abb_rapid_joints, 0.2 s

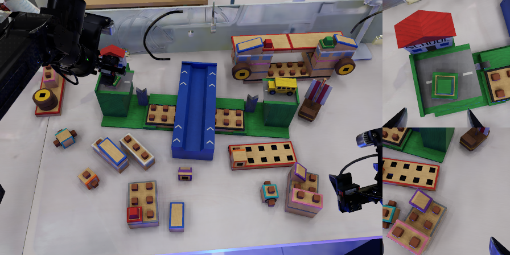R joints -16 48 45 -44 -21 -22, 258 -314 176, 68 17 -72, 24 -97 0, 85. L joints -12 119 116 -54 2 6, 518 189 164, 49 -15 -86, -31 -95 -1, 52. Camera -2 0 710, 56 -2 -83, -2 -100 1
T_ROB_R: MoveAbsJ [-16.4,48.0,44.6,-44.0,-20.9,-22.1], vmax, fine, tool0;
T_ROB_R: g_MoveTo 85.4;
T_ROB_L: MoveAbsJ [-12.1,119.2,116.0,-53.5,2.1,6.4], vmax, fine, tool0;
T_ROB_L: g_MoveTo 51.9;

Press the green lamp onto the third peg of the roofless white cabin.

T_ROB_R: MoveAbsJ [-16.4,48.0,44.6,-43.8,-21.3,-22.4], vmax, fine, tool0;
T_ROB_R: g_MoveTo 86.7;
T_ROB_L: MoveAbsJ [-12.3,119.9,117.1,-54.9,2.5,6.8], vmax, fine, tool0;
